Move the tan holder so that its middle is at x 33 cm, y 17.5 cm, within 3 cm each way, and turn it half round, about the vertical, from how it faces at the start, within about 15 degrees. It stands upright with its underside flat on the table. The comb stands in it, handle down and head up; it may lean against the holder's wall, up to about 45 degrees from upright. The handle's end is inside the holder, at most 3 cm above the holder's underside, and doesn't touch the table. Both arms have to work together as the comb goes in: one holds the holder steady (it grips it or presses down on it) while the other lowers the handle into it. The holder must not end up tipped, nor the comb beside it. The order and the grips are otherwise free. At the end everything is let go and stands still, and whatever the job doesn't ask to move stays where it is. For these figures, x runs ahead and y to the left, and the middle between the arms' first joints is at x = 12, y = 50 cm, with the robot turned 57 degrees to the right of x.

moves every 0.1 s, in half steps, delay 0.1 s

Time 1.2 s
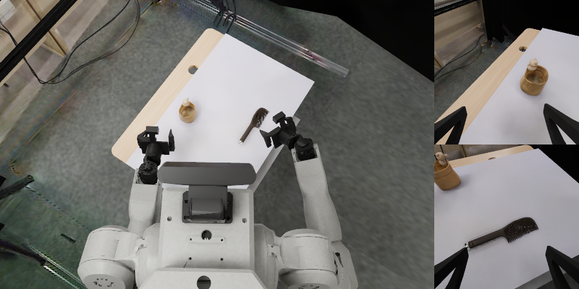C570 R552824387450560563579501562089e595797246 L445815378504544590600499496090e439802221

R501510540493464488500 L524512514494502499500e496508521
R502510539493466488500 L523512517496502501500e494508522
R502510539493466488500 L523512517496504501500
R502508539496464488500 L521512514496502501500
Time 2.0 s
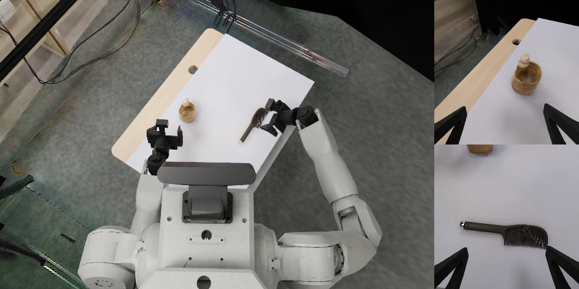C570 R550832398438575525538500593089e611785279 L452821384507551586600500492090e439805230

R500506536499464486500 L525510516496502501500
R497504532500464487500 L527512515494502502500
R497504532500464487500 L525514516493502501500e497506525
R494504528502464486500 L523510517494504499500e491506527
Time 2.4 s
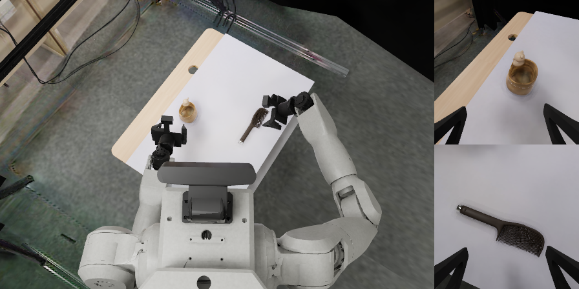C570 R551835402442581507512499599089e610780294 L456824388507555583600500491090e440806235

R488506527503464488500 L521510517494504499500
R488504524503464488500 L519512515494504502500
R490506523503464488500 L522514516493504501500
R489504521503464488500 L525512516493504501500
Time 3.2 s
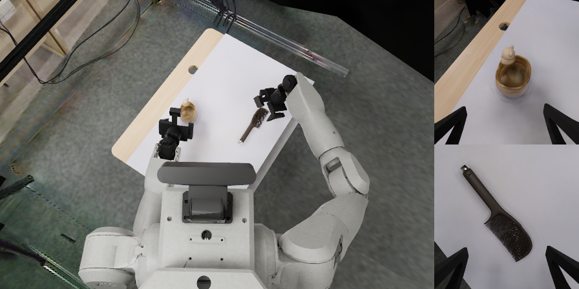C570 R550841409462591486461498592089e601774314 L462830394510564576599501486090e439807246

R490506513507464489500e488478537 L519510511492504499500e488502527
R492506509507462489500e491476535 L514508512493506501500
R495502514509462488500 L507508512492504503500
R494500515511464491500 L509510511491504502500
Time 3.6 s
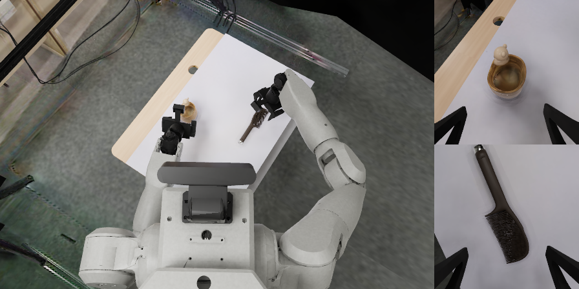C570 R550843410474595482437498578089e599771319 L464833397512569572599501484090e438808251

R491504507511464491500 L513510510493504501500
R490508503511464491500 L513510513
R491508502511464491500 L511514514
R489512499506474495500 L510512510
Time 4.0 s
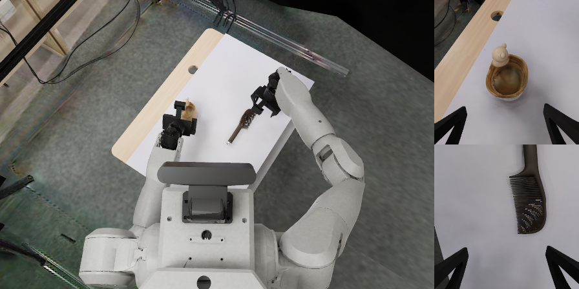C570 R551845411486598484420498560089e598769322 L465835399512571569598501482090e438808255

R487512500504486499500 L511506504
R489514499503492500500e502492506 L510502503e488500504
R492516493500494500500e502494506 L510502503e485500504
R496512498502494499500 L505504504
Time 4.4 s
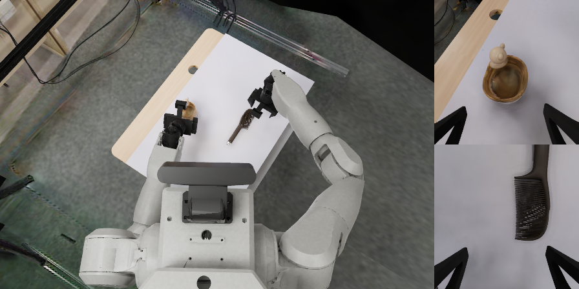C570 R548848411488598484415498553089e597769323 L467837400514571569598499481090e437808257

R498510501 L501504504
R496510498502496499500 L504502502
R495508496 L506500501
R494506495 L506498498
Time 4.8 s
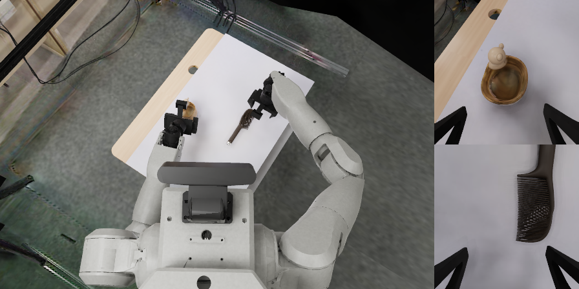C570 R549849411489598486415498552089e597769323 L466837401513571569598500482090e436808258

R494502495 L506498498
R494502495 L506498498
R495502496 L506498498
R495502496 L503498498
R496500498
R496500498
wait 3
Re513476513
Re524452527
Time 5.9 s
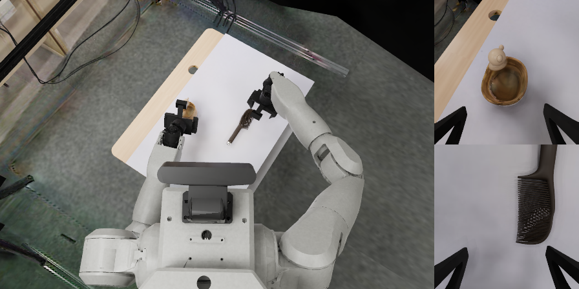C570 R547851410488598485414498550089e598766324 L466837401513571569598500482090e436808258

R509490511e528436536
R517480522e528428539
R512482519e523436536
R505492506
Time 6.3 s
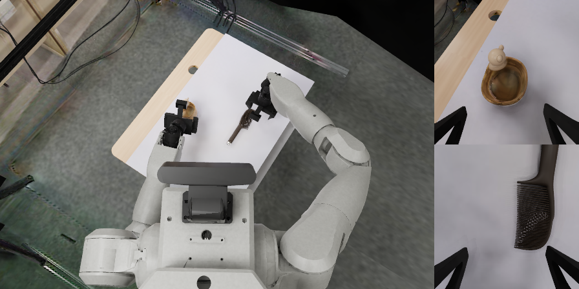C570 R548849412489598486413498550089e601759328 L466837401513571569598500482090e436808258

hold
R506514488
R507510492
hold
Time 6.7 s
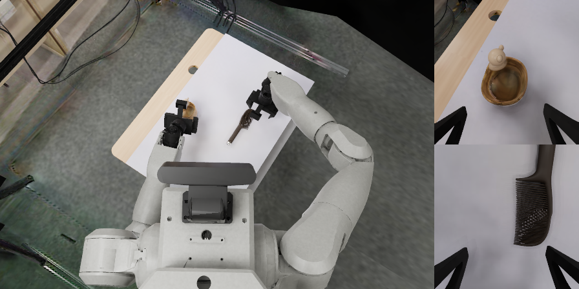C570 R548851410489598485414498550089e602756330 L466837401513571569598500482090e436808258

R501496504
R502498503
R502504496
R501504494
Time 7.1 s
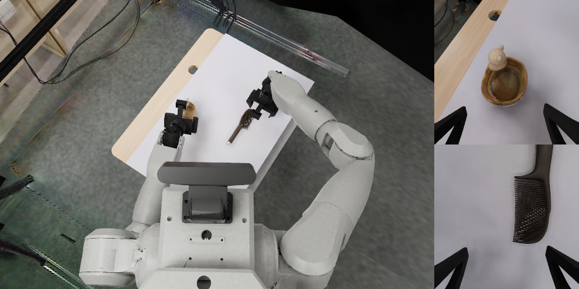C570 R548849411489598486414497551089e602755331 L466837401513571569598500482090e436808258

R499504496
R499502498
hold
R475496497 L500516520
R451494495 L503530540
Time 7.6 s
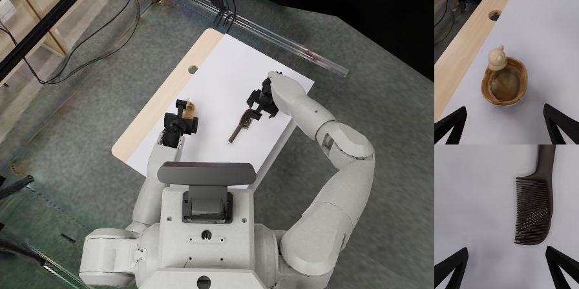C570 R548849411489598486414497552089e601755331 L466838402513571570598500482090e436808259

R437492493 L504540548
R424492493500496503500 L508534547
R448514492 L511534540
R477534493 L507534532
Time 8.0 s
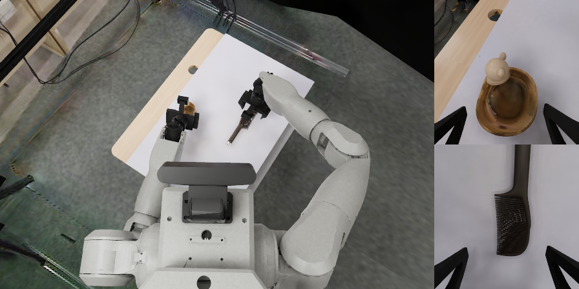C570 R536849410488598486414496551089e598756332 L467845410513571569598500482090e437808266

R496530495 L503520520e491498525
R503532490 L502512516e489498519
R498530494 L500512513
R494526495 L494512512
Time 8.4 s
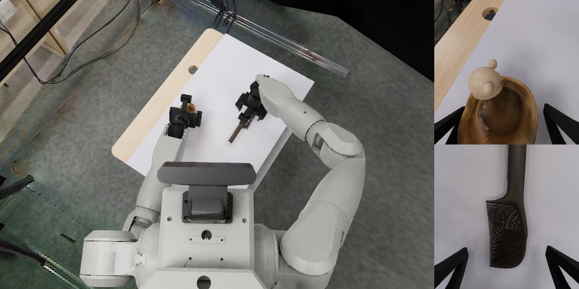C570 R537854410488598486414497552089e596758332 L469848414513571569598500481090e437807270

R489516493 L498508507
R492514493 L498504504500500500460
R498516497 L498502501500500500460
R498516497 L500502500499500498460
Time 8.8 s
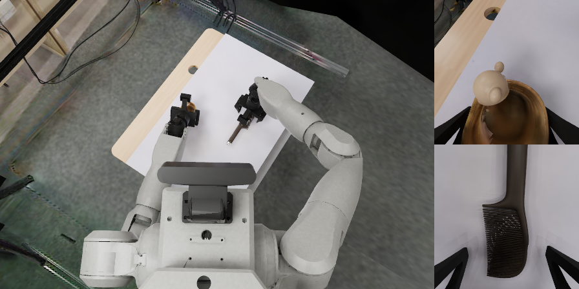C570 R536857410488598486414496551089e594760332 L468849414513571569598500482076e437807271

R495516494499498498494 L498502501499500498460
R494514495500496500494 L500502500500500500460e484498505
R494512495500498500487 Le484498505
R496512495500498500491
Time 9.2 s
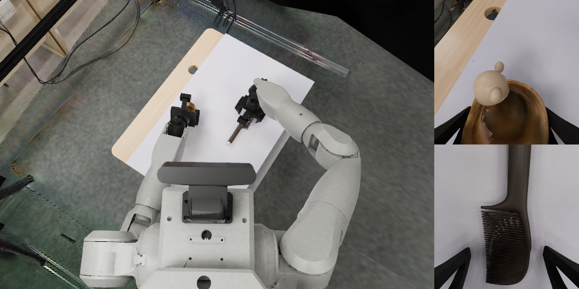C570 R536859409489598486414497551078e593760332 L469849415513571570598500481076e436807271

R495512496498498501463 L497502500
R492510496500500503468
R486510498502500503481
R482510499504500505488
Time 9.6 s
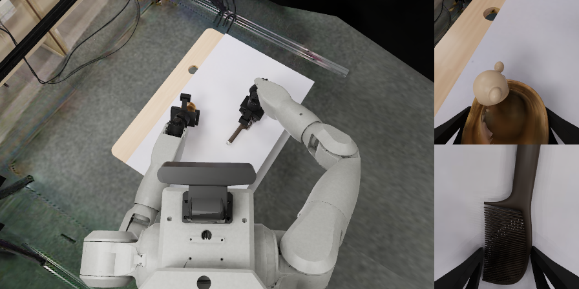C570 R537859409490598484413500550054e593760332 L468849415513571570598500482076e435807271

R482510499504500505488
R483510498502500506488
R483510498
R482508499
R483508498
R483510498
R483510498
R483508498
R483508498
R483510498
R483510498
R483510498
R483510498
R483508498
R483508498
R483500498 L500488500500506500490
R483488498 L500474500500512500490
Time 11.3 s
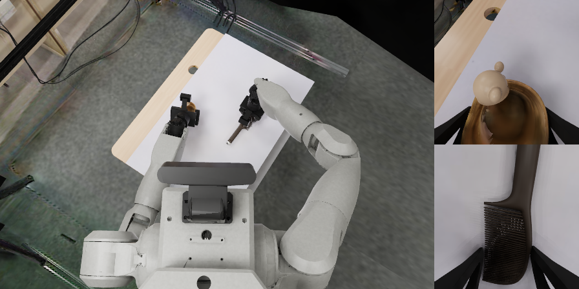C570 R537859409490598485413499550054e594760332 L468849415514571569598500481076e432807272

R486478498506498505490 L501468494500526500490
R495468496510492503490 L506460495502536499490
R504470499512490503490 L503460498504540499490
R510470503514492505490 L496462501506538501490
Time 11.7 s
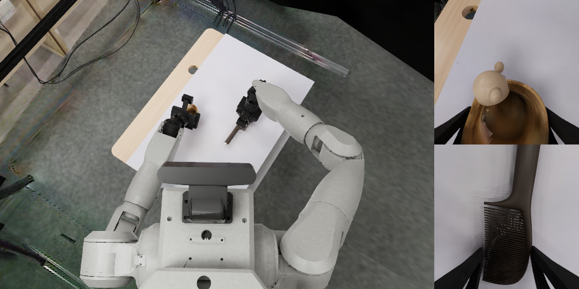C570 R534855407486599490411493546054e598759331 L471847411530573562591498458076e420804274

R506470505514492505490 L498470497506540501490e397464537
R502470503514492505490 L504476492506540501490e404460539
R502472503514490505490 L509478488504542499490
R501474502514490505490 L504480489504540499490
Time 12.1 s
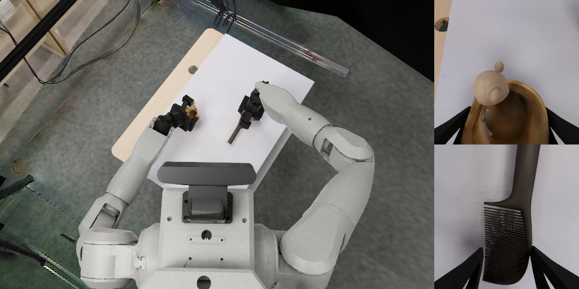C570 R534850407483599498409485539054e604756328 L473845406547572551575498434076e402798280

R504474502512492503490 L503480490506540501490
R501474502512492503490 L509482485506540501490
R501476502514490505490 L512480483504540499490
R501476502514490505490 L514482482504540499490
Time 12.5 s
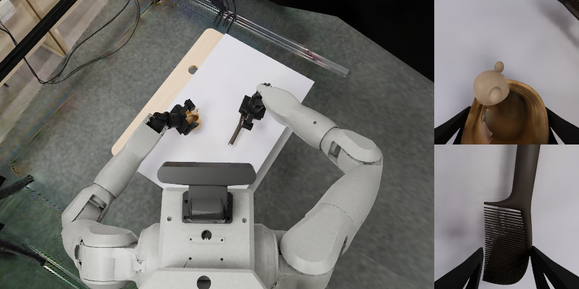C570 R533846407480598506408479532054e609754326 L475845401560572535553498415076e392791287

R504478502512490503490 L515480481504542499490
R504478502512490503490 L517480479503540498490
R501478502514490505490 L517480479503540498490
R500480500514490505490 L518484478504540499490
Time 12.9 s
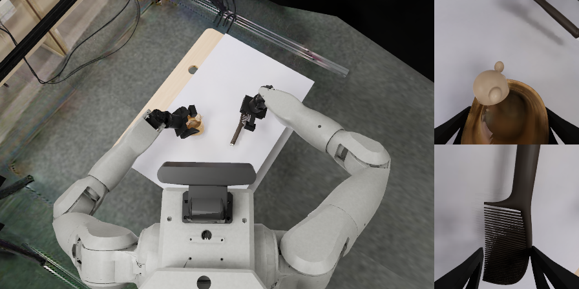C570 R533842408476596514406474524054e614753323 L478845394568572517526498403076e387786293

R502482499514492505490 L520484474503542498490
R503482498511492504490 L523482474503540498490
R503484498511490504490 L523482474503540498490
R502484499512490503490 L524482472503542498490
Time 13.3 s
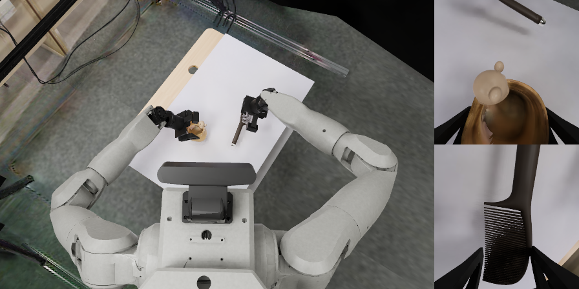C570 R533838408472594521406468515054e617751321 L481845386570572496497498400076e386782299

R500486497512490503490 L524484472503542498490
R500484497514490505490 L526484472503540498490
R500484497514492505490 L531482471502540496490
R503486498511492504490 L533482467502542496490
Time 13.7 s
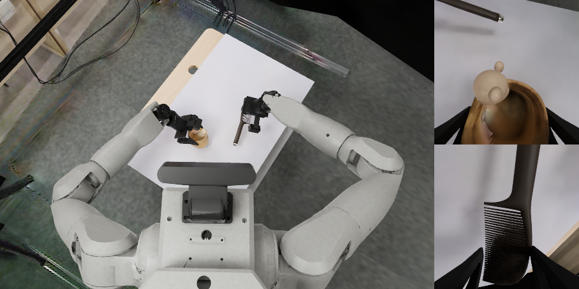C570 R533835408467590528407465505054e621749318 L483844379566572476468498405076e388780304

R503486498511490504490 L531484468502542496490
R502488496512490503490 L530486470502542496490
R502488496512492503490 L531486471502542496490
R500488497511492504490 L530486470500542497490
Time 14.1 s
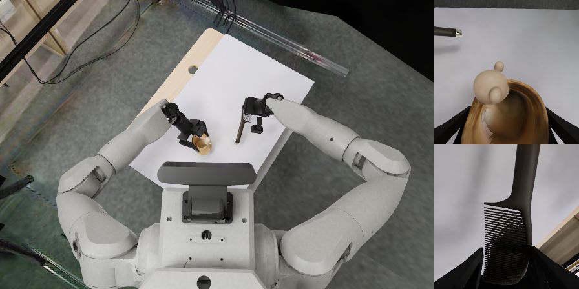C570 R533832408463587533408462496054e624748316 L487844371556571458442498419076e393780310

R499488496511490504490 L530484470500542497490
R502488496514490505490 L529486472503542498490
R502488496514492505490 L529486472502542496490
R504490495512492503490 L526486472502542496490
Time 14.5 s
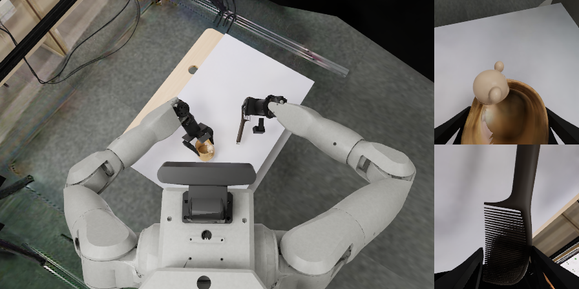C570 R533829408457582538410459486054e627747313 L489844364541571443420498440076e398779316

R502490496511492504490 L528488474500540497490e526476546
R500488497511490504490 L528488474500542497490e524468554
R502488499512490503490 L522482483503544498490
R502488499512492503490 L524476492503542498490
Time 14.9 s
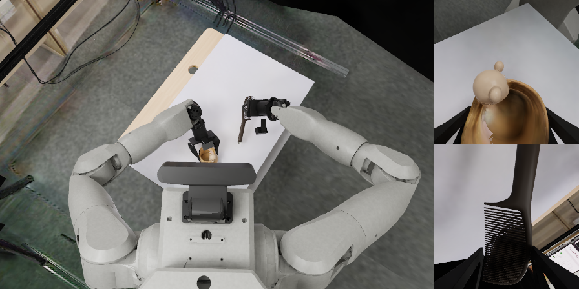C570 R533826408452577542412458477054e629746311 L492845357522571433406497466076e403775323

R502486499514492505490 L526482485502540496490e534470547
R500486497514492505490 L524490476499542496490e532466551
R502490496511492504490 L518490484500544497490
R500490497511490504490 L520484497503540498490
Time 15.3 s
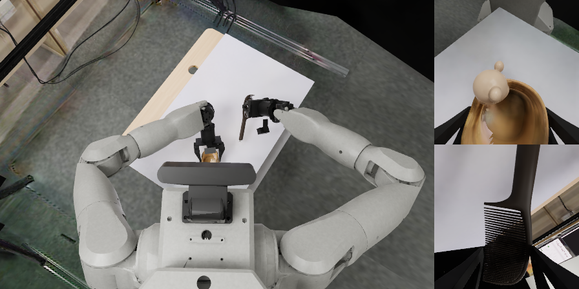C570 R532823408447571546415458468054e631745309 L493844353502570429400498495076e410770331

R500490497512490503490 L524492492502540496490e543450558
R500488497512492503490 L519500488500542497490e546442563
R500490497511492504490 L515500503502530499490
R502494499508494504490 L517496515503516498490
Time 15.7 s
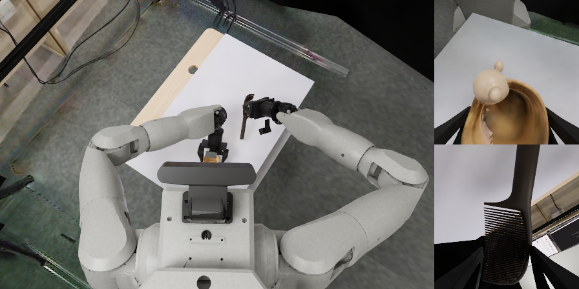C570 R532821407442565548419458458054e632744307 L495846350484570430402498520076e416765339

R502498499507496502490 L515500506500510497490
R502498499506496501490 L505510496500506500490e515488513
R502498499 L505512496e511488511
R502496499504498502490 L510504503
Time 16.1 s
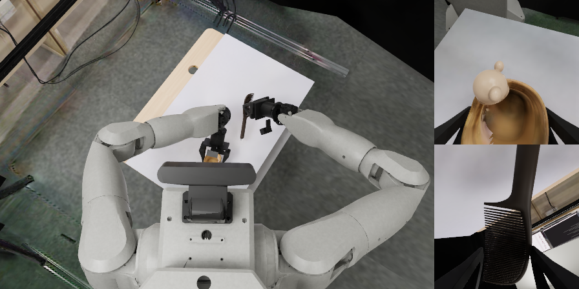C570 R532820407440563549421459455054e633743306 L495849350482570431403499523076e420763341

L511498504
L509498498
L507498499
L506498498
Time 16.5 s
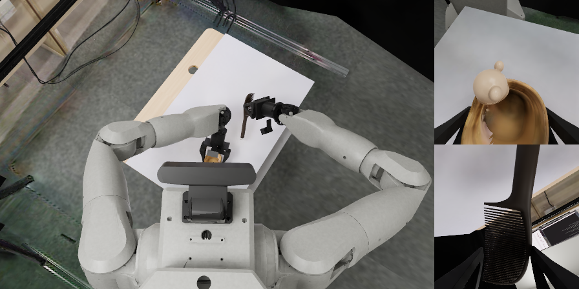C570 R532820407439562549421459454054e633743306 L495849351483571431403499523076e420762342

L508498497
L508496497
L508498497
L504498499
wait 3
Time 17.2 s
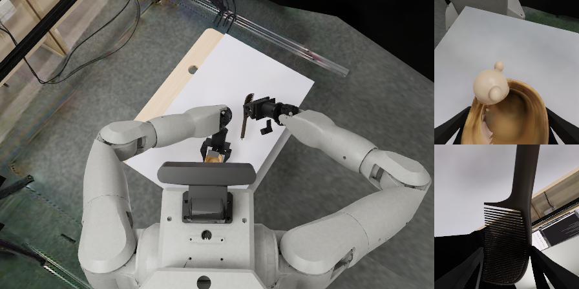C570 R532820407439562549421459454054e633743306 L496849351482571432403499524076e421762342

L500500500500500500515
L500500500500500500515
L500498500500500500514
hold
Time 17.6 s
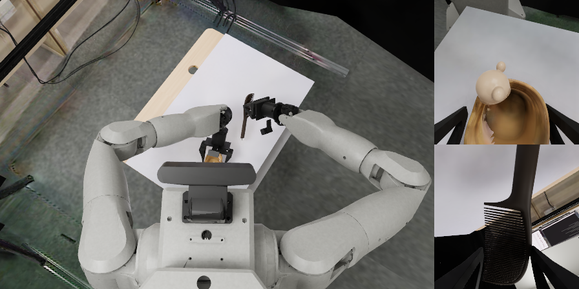C570 R532820407439562549421459454054e633743306 L496848352483571432403499524089e421762342

hold
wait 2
L502486516
L506470531497498500500
R494482489506496501490 L507466538491486502500
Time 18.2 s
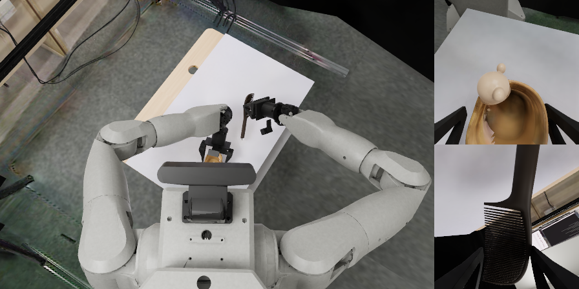C570 R532820407439562549421459454054e634743305 L497846353483569430403500524090e421761343

R490464480512490503490 L506472541487474503500
R485448468518486507490 L497486532485472504500
R487444464519486508490 L490498523486474505500
R490454467515490506490 L491500515491480505500
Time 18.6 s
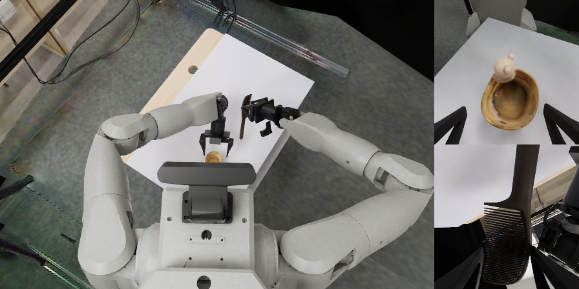C570 R529811401432554550428462442054e636741302 L498841359496562422400501505090e423758345

R489456466516490505490 L491504507488480501500
R481452459521486507490 L490506503484476499500
R483462465515488506490 L485512504488480501500
R487466464515488506490 L483514501488478501500
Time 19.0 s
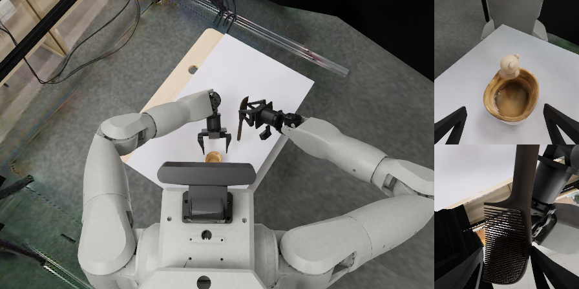C570 R525802394425545550435466432054e640738298 L497841361507555417400501492090e421758344

R481458456522486508490 L487510500484474499500
R486470463515490506490 L490510500489480499500
R487478460515488506490 L484514499489480499500
R480470452522484508490 L489510499485472497500
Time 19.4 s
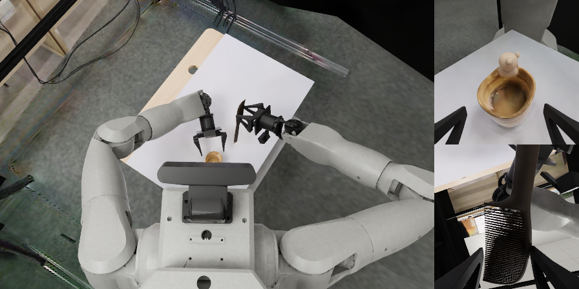C570 R522795387420535548442474423054e642736294 L496842361520548415403501477090e418762341

R475466441523482510490 L488512497482468496500e472540461
R476472443523482510490 L478518497480468498500e469544456
R477478447525482509490e504510479 L476524488479468496500
R478482449525482509490e501514482 L476524486481470495500
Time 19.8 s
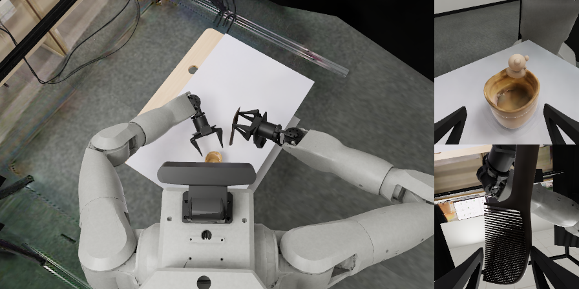C570 R516788376411520542455486412053e644736291 L494843361542536416410501456090e413767336

R478490449523482510490 L486518485484468492500
R480492452523482510490 L491516485484468492500
R481494459523482510490 L503520468489482496500
R480496465523480510490 L518522455494494499500
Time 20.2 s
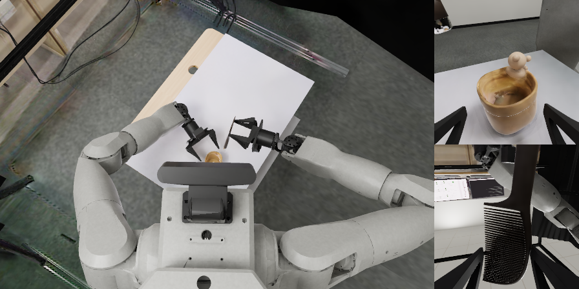C570 R512785366405507532468500405053e644739289 L493845360560525424422501438090e407771330

R479510466515488506490 L529516452
R478520469507496502490 L531510458
R484518477 L516508475e501516484
R490506487 L504504489500500500460e500514487
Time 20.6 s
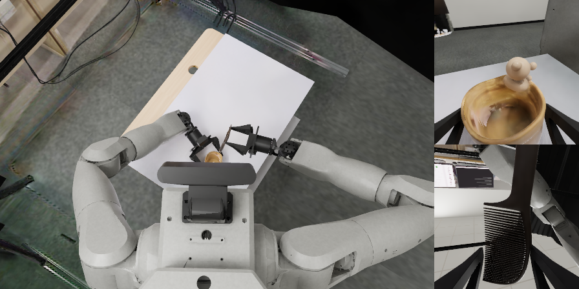C570 R509789359404503526474506404053e643741289 L498848352559525423421500439090e406773327

R496498501 L499506493498500501460
R497498502 L499508493498500501460
R498496504 L499506496500500500460
R498496504 L496504495500500500460
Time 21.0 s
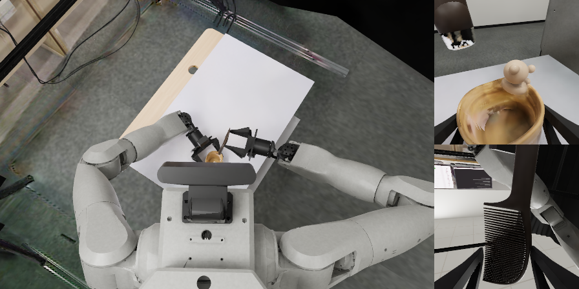C570 R508789359404503526474506404053e642742289 L498847352560524424421500438081e406774326

R497510502 L499504496
R494522502 L499504496
R494528502 L499504496
R496526498 L499504496
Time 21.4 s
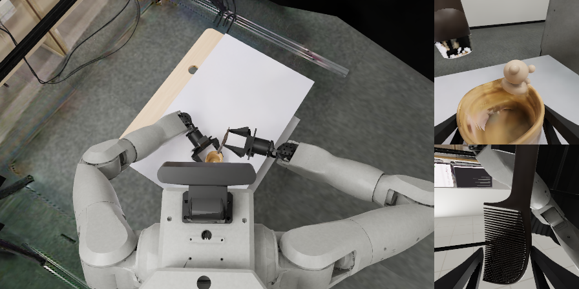C570 R507790360404502526474507404053e641743290 L498847352560524424421500438081e406774326

R498524497 L499504496
R498520497 L499504496
R497520500 L499504496
R496520498 L500504497
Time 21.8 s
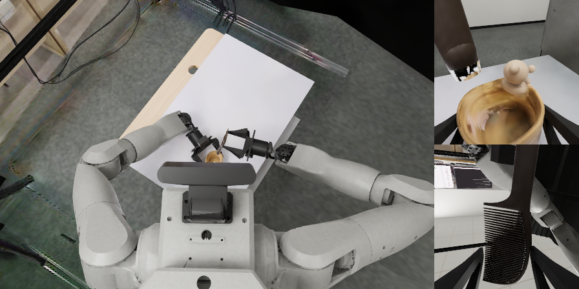C570 R507794360404502526474507404053e640745290 L498847352560524424421500438081e406774326

R498518497 L499504498
R499512496 L498504497
R502506499 L498504497
L498502497
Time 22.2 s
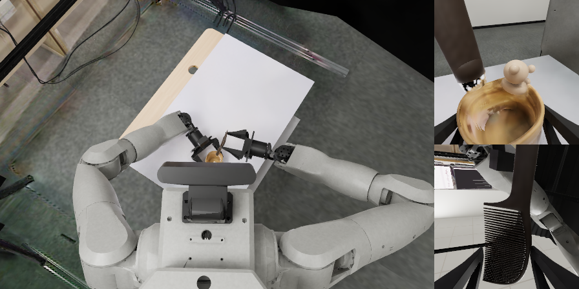C570 R507796360403502526474507404053e640746291 L498847352560524424421500438081e406774326

L499502496
L500504497
L500504497
L498502497
L498504497
L499504498
L500502497
L498502497
L498502497
L498502497
R496510498 L500504497
R494520495 L500504497
R491544492 L499502496
R489558493 L498502497
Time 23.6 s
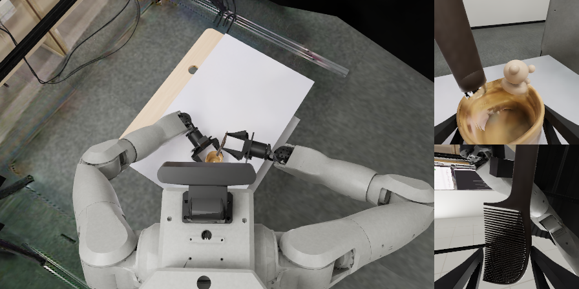C570 R506800359403502526474507404053e638748291 L498847352560524424422500438081e406774326

R492544496 L499504498
R492534496 L499504498
R493530498 L498502497
R496536501 L498502497
